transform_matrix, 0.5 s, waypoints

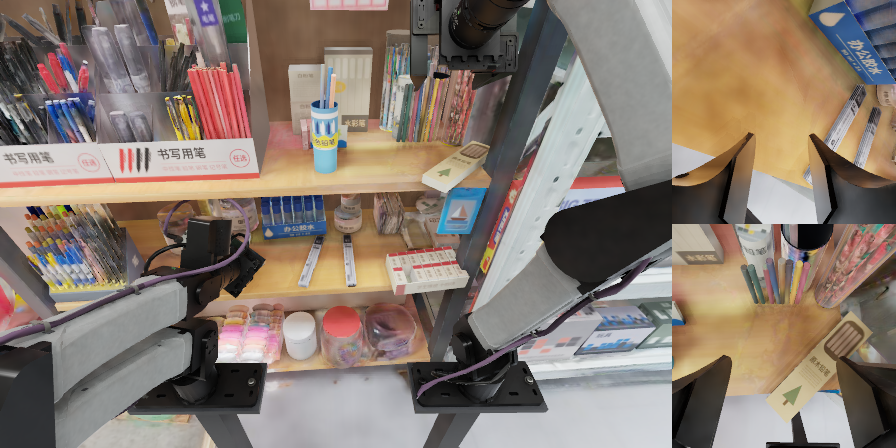R 275 -173 420, 84 1 -55, 1 -100 0, 87. L 234 181 48, 83 0 -56, 44 -63 64, 43. Camera -252 -4 561, 78 1 -63, 0 -100 -1
right matrix: 0.547 0.008 0.837 0.275 0.007 -1.000 0.005 -0.173 0.837 0.003 -0.547 0.420; gripper: 0.087
left matrix: 0.354 0.438 0.826 0.234 0.774 -0.633 0.004 0.181 0.525 0.638 -0.563 0.048; gripper: 0.043

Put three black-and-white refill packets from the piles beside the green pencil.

right matrix: 0.547 0.008 0.837 0.275 0.007 -1.000 0.005 -0.173 0.837 0.003 -0.547 0.421
left matrix: 0.363 -0.099 0.926 0.265 0.085 -0.987 -0.139 0.083 0.928 0.130 -0.350 0.076
